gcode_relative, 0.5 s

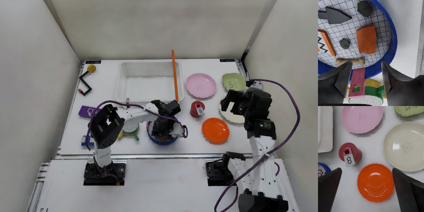R 250 -309 244, 87 4 -49, -6 -98 -18, 87. L 188 33 54, -5 -15 -99, -97 26 1, 51. Camera -201 36 959, 52 0 -85, -1 -100 0

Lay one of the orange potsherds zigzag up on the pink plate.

T2 G91 G1 X-0.2 Y-1.8 Z-20.4 A-0.2 B0.4 C0.0 S50.5
